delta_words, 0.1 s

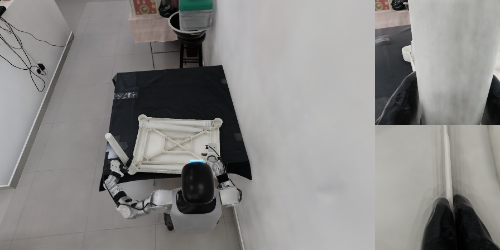R 139 1136 532, 5 68 73, 100 -1 -5, 2. L -337 999 446, 36 5 93, 93 -2 -35, 38. Camera 1159, -1 84 55, 100 1 0

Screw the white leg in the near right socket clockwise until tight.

R left 2 up 2 away 22 ccw 4 tipleft 1 close 2 L right 9 up 11 near 13 tipaway 2 close 38
